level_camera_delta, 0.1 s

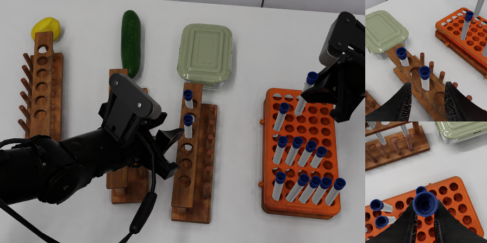R 205 568 373, -54 81 22, 41 2 91, 12. L -22 580 314, 59 58 56, 69 -1 -72, 29. Camera 739, 0 87 49, 100 0 0

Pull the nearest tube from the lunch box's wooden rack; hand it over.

R500516500501501501488 L507510508503500498501
